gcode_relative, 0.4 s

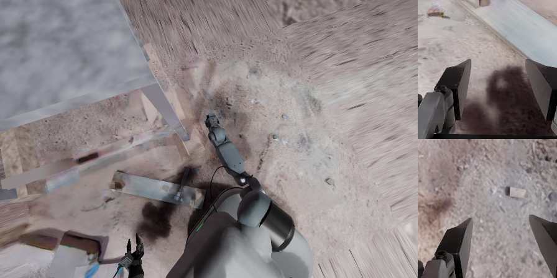R 438 -518 113, 50 -40 -77, -62 -78 1, 49. L 290 331 232, 77 -22 -59, -25 -97 2, 47. Camera 181 -208 1170, 15 -17 -97, -77 -64 -1

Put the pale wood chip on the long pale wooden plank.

T1 G91 G1 X19.9 Y-44.9 Z-26.1 A0.9 B1.1 C-13.9 S49.2
T2 G91 G1 X0.0 Y0.0 Z0.0 A0.0 B0.0 C0.0 S45.8
